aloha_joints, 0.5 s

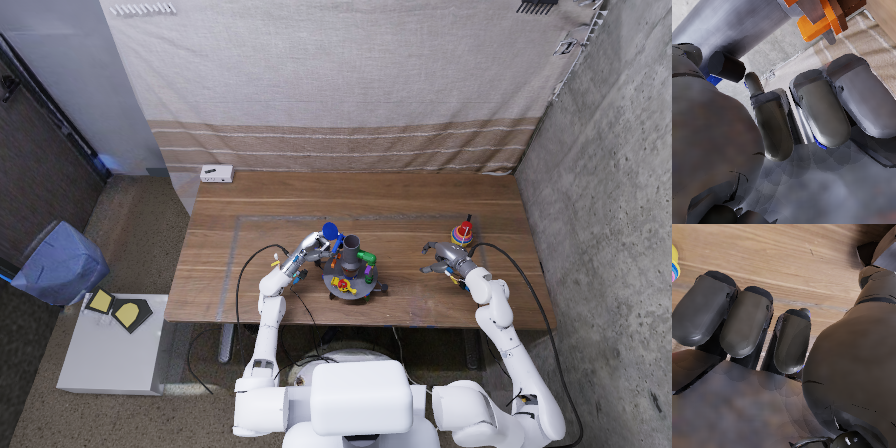R joints -74 -49 18 -130 -16 -18 43, 491 -256 210, 9 45 -89, -96 28 5, 57, tips -56 -131 234, -55 -198 235, -22 -142 136, 2 -144 130, 17 -149 127. L joints 47 11 6 -74 -22 -30 -46, 524 41 274, -30 -95 12, 95 -31 -6, 42, tips -76 144 215, -74 194 217, -40 150 120, -16 154 117, 1 158 112. Camera -108 40 1402, 54 1 -84, -1 -100 -2
[0.816, 0.198, 0.109, -1.285, -0.382, -0.521, -0.804, 0.44, -0.076, 0.144, 0.215, -0.074, 0.194, 0.217, -0.040, 0.150, 0.120, -0.016, 0.154, 0.117, 0.001, 0.158, 0.112, -1.294, -0.864, 0.316, -2.273, -0.282, -0.323, 0.742, 0.60, -0.056, -0.131, 0.234, -0.055, -0.198, 0.235, -0.022, -0.142, 0.136, 0.002, -0.144, 0.130, 0.017, -0.149, 0.127]

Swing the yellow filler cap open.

[0.818, 0.198, 0.103, -1.292, -0.383, -0.522, -0.793, 0.47, -0.076, 0.144, 0.215, -0.074, 0.194, 0.217, -0.040, 0.150, 0.120, -0.016, 0.154, 0.117, 0.001, 0.158, 0.112, -1.294, -0.864, 0.316, -2.273, -0.282, -0.323, 0.742, 0.63, -0.056, -0.131, 0.234, -0.055, -0.198, 0.235, -0.022, -0.142, 0.136, 0.002, -0.144, 0.130, 0.017, -0.149, 0.127]
